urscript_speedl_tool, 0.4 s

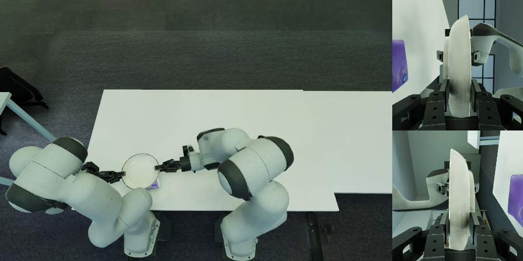R -187 994 325, -98 1 -19, 1 100 -1, 24. L -360 991 293, 98 0 18, 0 -100 1, 25. Camera 1172, 0 88 48, 100 0 0

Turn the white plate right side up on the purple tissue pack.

speedl(in_tool([-0.001, 0.070, 0.001, 0.02, 0.00, 0.00]), a=5) # right
rq_move(212) # right
speedl(in_tool([0.000, -0.069, 0.000, 0.00, 0.00, 0.01]), a=5) # left
rq_move(208) # left
